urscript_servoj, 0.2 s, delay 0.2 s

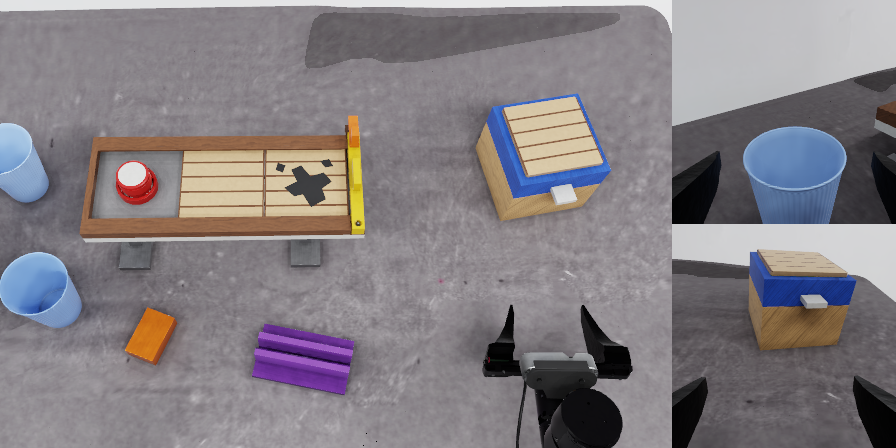R joints 0 1 0 -11 6 -4, 237 -332 112, 97 -13 -21, -11 -99 10, 88. L joints 35 117 58 51 66 11, 465 429 136, 84 -54 -5, -54 -84 -4, 87. Camera -13 -14 928, 43 -6 -90, -6 -100 4
servoj([-0.0005, 0.0166, 0.0071, -0.1841, 0.0972, -0.0736]) # right
rq_move(0) # right
servoj([0.6123, 2.0463, 1.0051, 0.8881, 1.1432, 0.1924]) # left
rq_move(2) # left

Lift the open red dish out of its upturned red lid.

servoj([0.2813, 1.5450, 0.9724, 0.0080, 0.5797, 0.3510]) # left
rq_move(0) # left
